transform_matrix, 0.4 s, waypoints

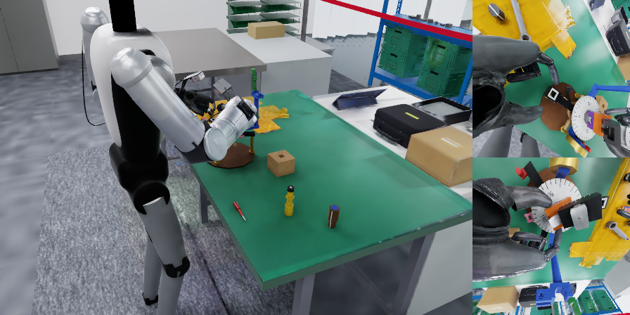R 401 15 167, -24 58 -78, 92 40 1, 40, tips 75 130 70, 41 141 146, 26 99 68, 2 107 72, -20 113 68. L 367 182 141, 12 -93 -34, -99 -12 -4, 50, tips 56 -118 101, 4 -141 151, -8 -97 68, -29 -99 69, -49 -97 67. Camera -161 -1176 768, 38 77 -51, 90 -44 0
right matrix: -0.316 0.918 -0.241 0.401 0.715 0.397 0.575 0.015 0.623 0.010 -0.782 0.167; gripper: 0.040; thumb: 0.075 0.130 0.070; index: 0.041 0.141 0.146; middle: 0.026 0.099 0.068; ring: 0.002 0.107 0.072; little: -0.020 0.113 0.068
left matrix: 0.003 -0.992 0.123 0.367 -0.338 -0.117 -0.934 0.182 0.941 -0.039 -0.335 0.141; gripper: 0.050; thumb: 0.056 -0.118 0.101; index: 0.004 -0.141 0.151; middle: -0.008 -0.097 0.068; ring: -0.029 -0.099 0.069; little: -0.049 -0.097 0.067

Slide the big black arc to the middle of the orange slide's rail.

right matrix: -0.316 0.918 -0.240 0.401 0.715 0.397 0.576 0.015 0.624 0.010 -0.782 0.167; gripper: 0.000; index: 0.041 0.140 0.146; ring: 0.002 0.107 0.071
left matrix: -0.086 -0.986 0.146 0.340 -0.300 -0.114 -0.947 0.104 0.950 -0.125 -0.286 0.200; gripper: 0.055; thumb: 0.056 -0.118 0.100
